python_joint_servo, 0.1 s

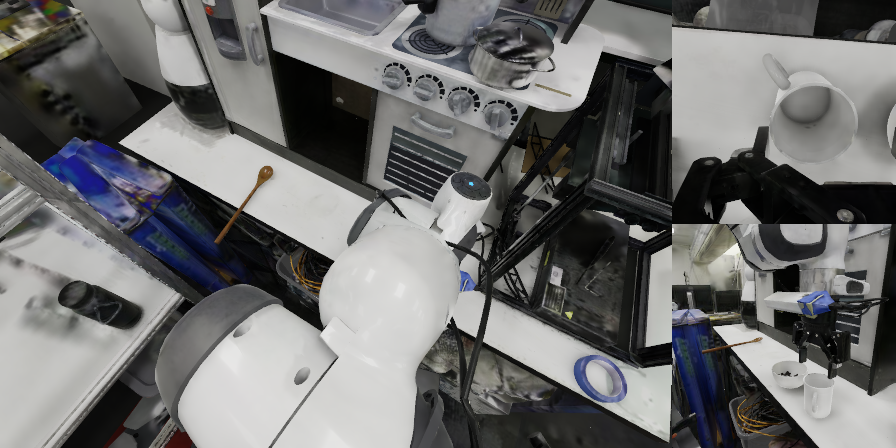R joints -18 -10 -5 -148 0 137 -13, 398 -165 107, 1 1 -100, 20 98 2, 88. Camera 30 -37 857, 50 14 -86, 26 -97 0
arm.servo_j([-0.306, -0.176, -0.094, -2.585, 0.003, 2.398, -0.226])
arm.gripper.move(0.088)

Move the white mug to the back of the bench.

arm.servo_j([-0.305, -0.173, -0.095, -2.590, -0.025, 2.407, -0.273])
